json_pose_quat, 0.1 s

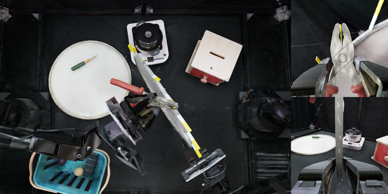R -85 -139 149, 84 52 -15, 53 -85 2, 10. L 28 -21 350, 52 -86 0, -54 -33 -77, 32. Camera -2 8 857, 9 -2 -100, -1 -100 1
{"right": {"position": [-0.085, -0.139, 0.149], "rotation": [0.172, -0.728, -0.218, -0.627], "gripper": 0.010}, "left": {"position": [0.028, -0.021, 0.350], "rotation": [0.050, 0.409, -0.579, 0.704], "gripper": 0.032}}

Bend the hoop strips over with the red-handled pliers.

{"right": {"gripper": 0.000}, "left": {"position": [0.024, -0.010, 0.346], "rotation": [0.060, 0.413, -0.577, 0.702], "gripper": 0.000}}
